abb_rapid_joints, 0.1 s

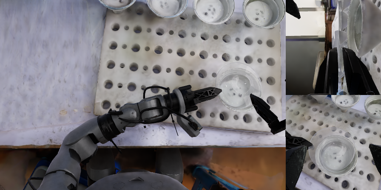R joints 23 -78 -73 -22 75 82 33, 228 -281 251, 74 30 -60, 37 -93 -2, 82. L joints -42 6 -55 7 57 -11 -8, 243 -199 158, 24 -97 -1, 0 1 -100, 7. Camera 143 5 701, 17 -4 -98, -1 -100 4
T_ROB_R: MoveAbsJ [22.7,-77.5,-72.7,-22.4,75.0,81.6,32.9], vmax, fine, tool0;
T_ROB_R: g_MoveTo 81.8;
T_ROB_L: MoveAbsJ [-42.3,5.6,-54.9,7.0,56.8,-10.8,-8.1], vmax, fine, tool0;
T_ROB_L: g_MoveTo 7.1;

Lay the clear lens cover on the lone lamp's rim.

T_ROB_L: MoveAbsJ [-40.7,5.9,-56.0,6.8,58.0,-10.5,-6.8], vmax, fine, tool0;
T_ROB_L: g_MoveTo 0.0;
